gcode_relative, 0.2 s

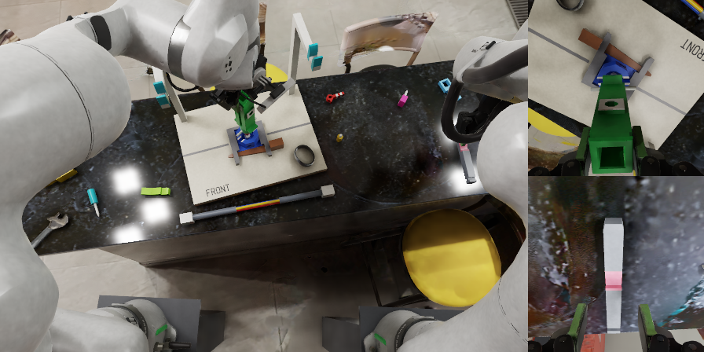R 477 -493 66, -26 -2 -97, 8 -100 0, 45. L 486 76 214, -1 -1 -100, -76 65 0, 33. Camera 75 5 917, 32 2 -95, 4 -100 -1

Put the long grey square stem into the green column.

T1 G91 G1 X-0.4 Y0.0 Z-0.1 A0.0 B0.0 C0.0 S44.8
T2 G91 G1 X0.0 Y0.0 Z0.3 A0.0 B0.0 C0.0 S0.0
